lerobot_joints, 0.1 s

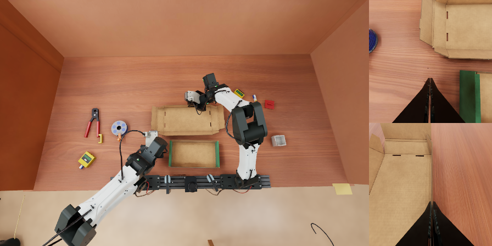R joints 18 127 86 -34 -40 -67, 405 -8 31, 1 68 -74, 100 0 1, 2. L joints -40 49 21 -37 -20 -35, 182 177 51, 52 3 -86, 2 -100 -3, 0. Camera 39 25 878, 30 0 -95, -1 -100 0
{"right_j1.pos": 18.0, "right_j2.pos": 126.8, "right_j3.pos": 86.4, "right_j4.pos": -33.6, "right_j5.pos": -40.0, "right_j6.pos": -67.4, "right_grip.pos": 3, "left_j1.pos": -40.0, "left_j2.pos": 49.5, "left_j3.pos": 20.6, "left_j4.pos": -37.0, "left_j5.pos": -20.4, "left_j6.pos": -35.0, "left_grip.pos": 0}

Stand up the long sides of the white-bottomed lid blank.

{"right_j1.pos": 18.3, "right_j2.pos": 126.7, "right_j3.pos": 86.3, "right_j4.pos": -33.9, "right_j5.pos": -39.7, "right_j6.pos": -67.5, "right_grip.pos": 0, "left_j1.pos": -41.0, "left_j2.pos": 47.4, "left_j3.pos": 22.1, "left_j4.pos": -37.5, "left_j5.pos": -21.5, "left_j6.pos": -35.6, "left_grip.pos": 0}
